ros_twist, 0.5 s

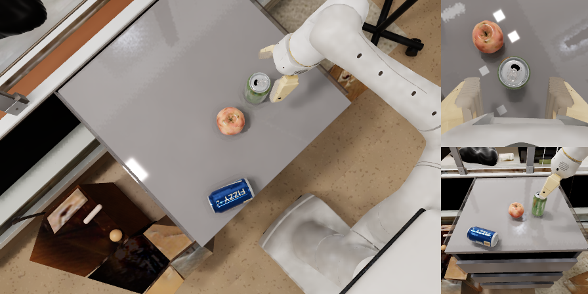R 572 -169 151, 19 32 -93, 87 -50 0, 100. Camera 479 93 1001, 6 -6 -100, -70 -72 0

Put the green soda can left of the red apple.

twist: {linear: {x: 0.015, y: 0.026, z: -0.091}, angular: {x: 0.00, y: -0.01, z: 0.00}}
gripper: {position: 0.100}
